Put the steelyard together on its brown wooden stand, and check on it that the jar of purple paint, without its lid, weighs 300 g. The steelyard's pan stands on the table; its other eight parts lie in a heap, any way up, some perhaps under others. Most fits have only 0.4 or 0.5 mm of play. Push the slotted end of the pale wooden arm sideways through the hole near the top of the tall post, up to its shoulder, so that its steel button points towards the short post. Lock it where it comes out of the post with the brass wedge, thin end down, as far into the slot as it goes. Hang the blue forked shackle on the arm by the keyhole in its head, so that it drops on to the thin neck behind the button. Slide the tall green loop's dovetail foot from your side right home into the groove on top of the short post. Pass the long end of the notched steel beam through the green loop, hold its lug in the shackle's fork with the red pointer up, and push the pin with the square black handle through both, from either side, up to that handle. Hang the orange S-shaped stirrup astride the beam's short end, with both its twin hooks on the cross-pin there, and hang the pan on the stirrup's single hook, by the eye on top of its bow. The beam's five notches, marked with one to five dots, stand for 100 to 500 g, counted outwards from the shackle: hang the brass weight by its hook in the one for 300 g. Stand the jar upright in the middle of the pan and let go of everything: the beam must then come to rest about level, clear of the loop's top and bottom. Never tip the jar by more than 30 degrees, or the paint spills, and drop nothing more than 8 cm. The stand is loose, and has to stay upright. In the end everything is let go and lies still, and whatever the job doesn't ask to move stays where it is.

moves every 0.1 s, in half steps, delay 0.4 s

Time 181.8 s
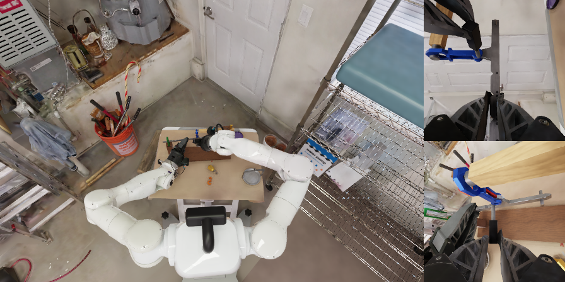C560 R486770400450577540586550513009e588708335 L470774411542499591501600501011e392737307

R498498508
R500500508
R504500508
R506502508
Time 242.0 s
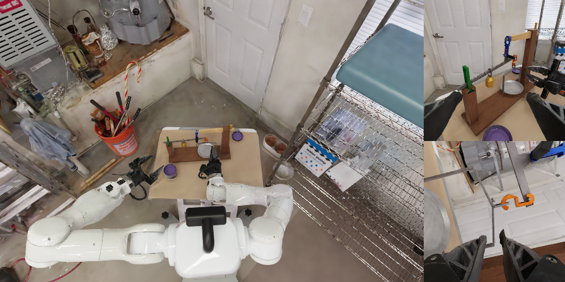C560 R507788404490501600524403503015e584756322 L436762367560529575578500437084e385687268

R521478489487494519500 L520570495500476498500
R521480489487494519500 L530568497500478494500
R521478489487494519500 L534564502500480496500
R523478489487494519500 L534566508500480498500
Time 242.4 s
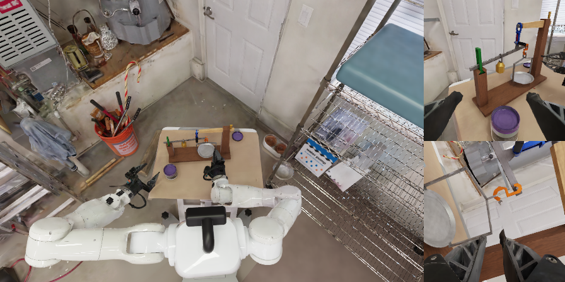C560 R511786400486508599535407513015e592752319 L431773363549528583586502449084e383690269

R522476491487494519500 L538564510500482496500
R522478491487494519500 L535564514500482496500
R522476491487494521500 L533564516500482498500
R523478489487494519500 L533564514500482498500
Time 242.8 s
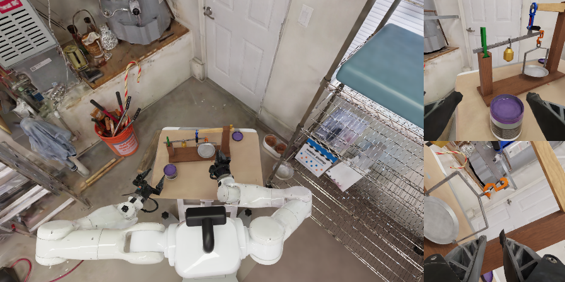C560 R515783397479516597547415524015e600745316 L436787363535527590593502463084e379708270

R527474487485492523500 L520538507500488498500
R529472485481490529500 L508514500
R535466486481492529500
R533466486481492529500
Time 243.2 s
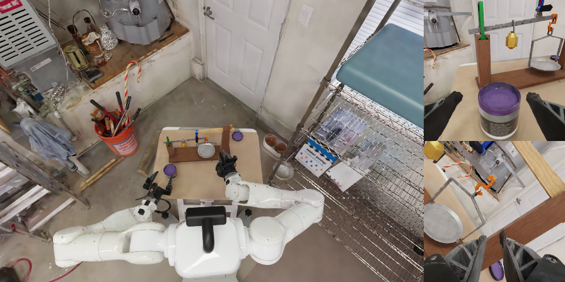C560 R519779395472522593557426535015e608738309 L443799366523526594597501475084e380729270

R533466484481492529500
R535468486481492527500
R533468486481490527500
R535466486483492529500
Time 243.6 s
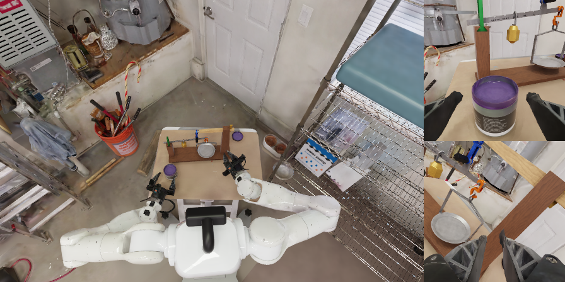C560 R524775392460529587568445549015e616729299 L445802367520526594598500479084e382737269

R537470490483494527500
R530478491485494521500
R524480495489496515500
R516486499496498508500
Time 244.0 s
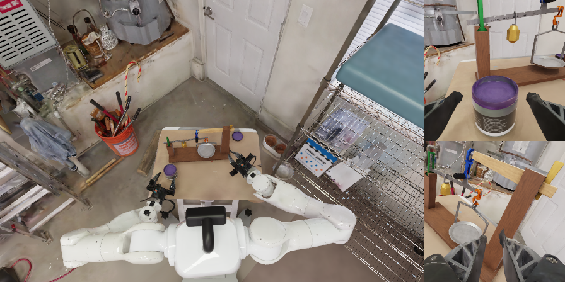C560 R529770387447532579573469561015e621720288 L445802367520526594598500479084e382737269

R514488499496498508500
R512488497494498510500
R516488499494498510500
R514488497494498510500
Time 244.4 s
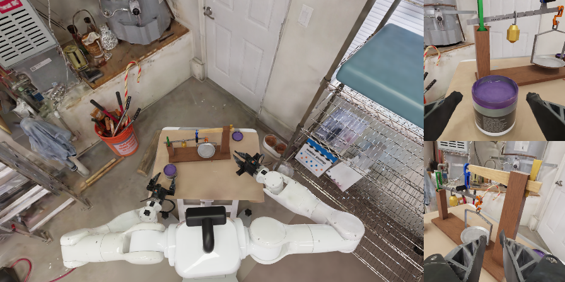C560 R534766385440532573573486566015e622716281 L445802367520526594598500479084e382737269

R516488497494498510500
R514488497496498508500
R510492500
R506494502
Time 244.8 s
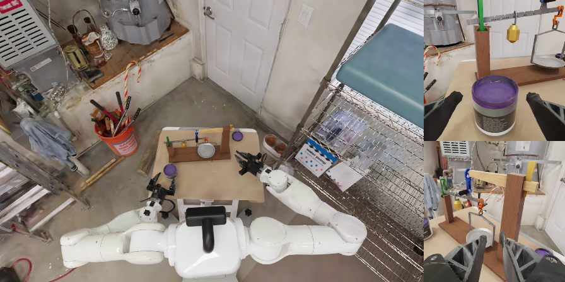C560 R536764384436531570572495569015e622714279 L445802367520526594598500479084e382737269

R502494502
R502496502
R502496502
R502498502
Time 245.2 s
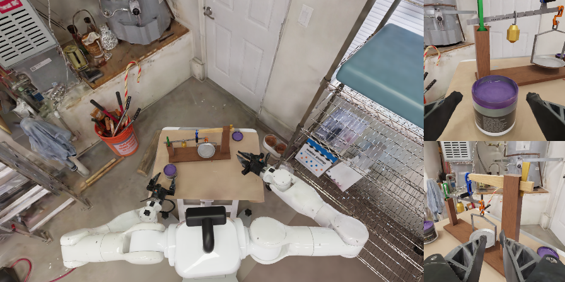C560 R538763383433530568572500570015e623713277 L445802367520526594598500479084e382737269

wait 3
L502522508
L503542516502502498500
L501530514
L501514520
L507508530
L505504524
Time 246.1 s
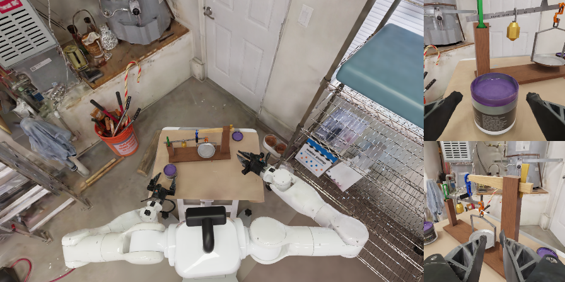C560 R538763384434530569572500570015e623713277 L445805367521526594598500479084e383739269

L503502522
L505504522
L503502524
L501498516
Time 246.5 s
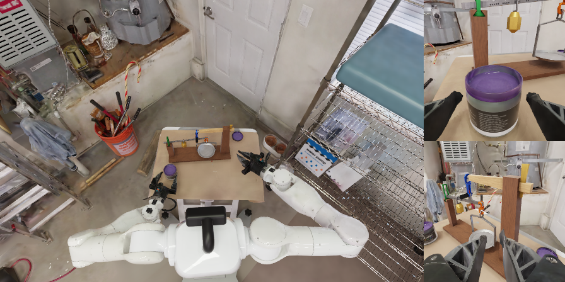C560 R538763384434530569572500570015e623713277 L446809371521525594598500478084e385745270

L501498514
L503500514
L503500516
L503500516
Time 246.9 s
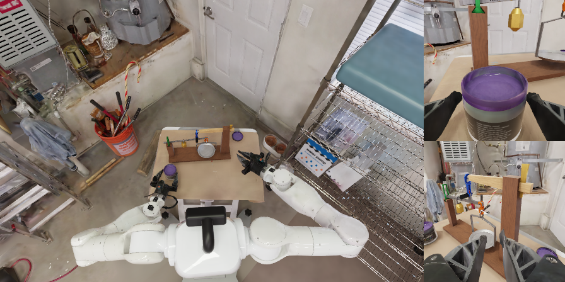C560 R538763384434530569572500570015e623713277 L447810375521525594598500478084e386748271

L503500518
L501500512
L500498506
hold
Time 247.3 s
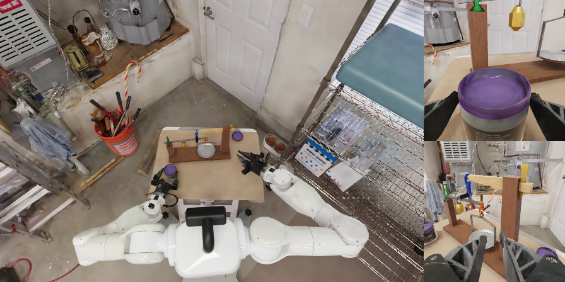C560 R538763384434530569572500570015e623713277 L447811377521525594598500478084e387750272

L502496502
L502496502
hold
hold
